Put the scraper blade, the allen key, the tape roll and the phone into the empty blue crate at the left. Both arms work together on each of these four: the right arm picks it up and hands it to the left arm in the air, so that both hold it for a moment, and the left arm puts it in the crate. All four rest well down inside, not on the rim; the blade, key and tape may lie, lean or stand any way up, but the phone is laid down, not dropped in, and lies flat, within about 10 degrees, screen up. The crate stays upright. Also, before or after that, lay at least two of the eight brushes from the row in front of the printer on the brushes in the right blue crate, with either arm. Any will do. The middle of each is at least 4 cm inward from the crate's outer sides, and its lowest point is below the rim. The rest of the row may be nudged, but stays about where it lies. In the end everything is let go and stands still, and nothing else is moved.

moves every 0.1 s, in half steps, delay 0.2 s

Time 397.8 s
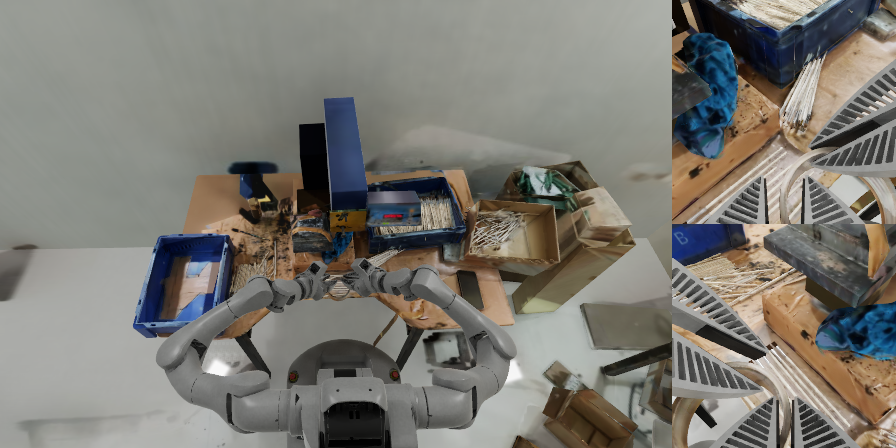C555 R504822410446574541560500580009e604781329 L494822410544574550575500434026e389750323

L500502500500500500494
L500502500500500500494
L499502497500500500494
L499502497500500500494
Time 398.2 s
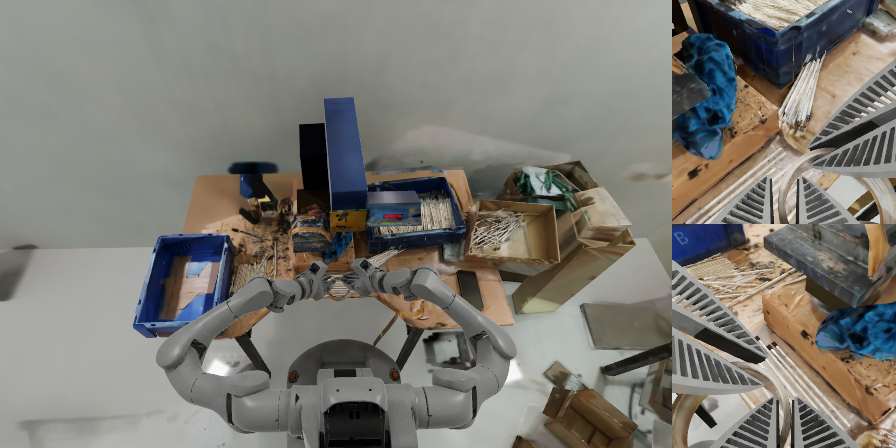C555 R504822410446574541560500580009e604781329 L494821410544574551575500434016e389750323

L498504499500500500495
L500502500498500499495
L498502499497500501495
L498502499499500502507
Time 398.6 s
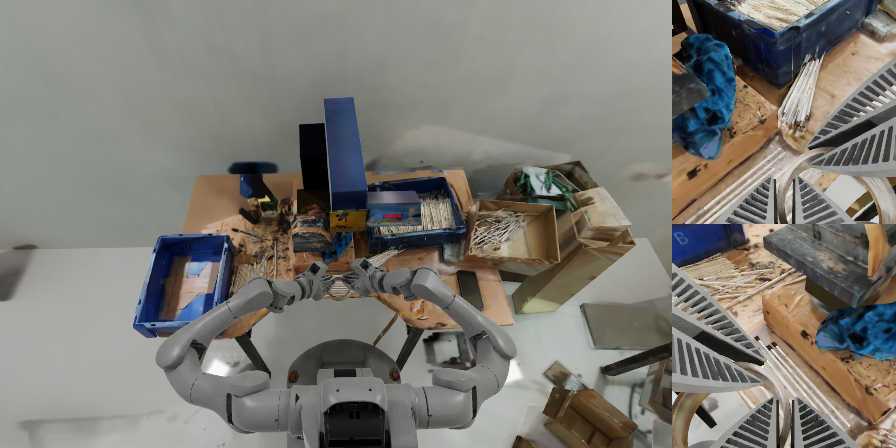C555 R504822410446574541560500580009e604781329 L495822410544574551575500434012e389750323

hold
hold
hold
hold
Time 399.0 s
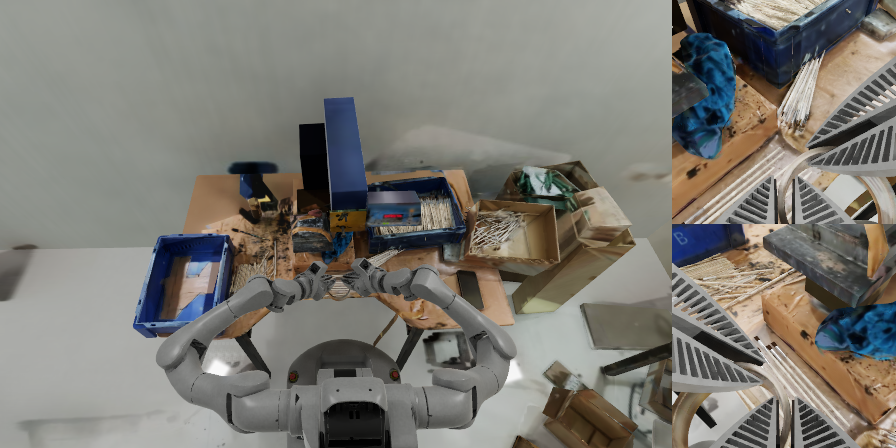C555 R504822410446574541560500580009e604781329 L495822410544574550575500434012e389750323

R500500500500500500519
R500500500500500500519
R500500500500500500512
L500502500500500500507
hold
